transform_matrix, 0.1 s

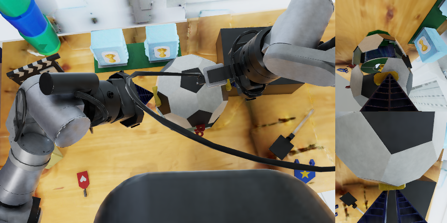R 398 -163 198, 11 20 -97, 97 20 15, 17. L 368 37 190, 31 -51 -80, 93 32 16, 0. Camera 139 2 888, 26 -1 -97, -4 -100 0
right matrix: -0.229 0.967 0.110 0.398 0.957 0.203 0.205 -0.163 0.176 0.152 -0.973 0.198; gripper: 0.017
left matrix: -0.177 0.934 0.311 0.368 0.801 0.321 -0.505 0.037 -0.571 0.160 -0.805 0.190; gripper: 0.000

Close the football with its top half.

right matrix: -0.243 0.964 0.104 0.396 0.950 0.215 0.228 -0.152 0.198 0.154 -0.968 0.199; gripper: 0.018
left matrix: -0.160 0.936 0.313 0.367 0.789 0.312 -0.529 0.028 -0.593 0.162 -0.789 0.196
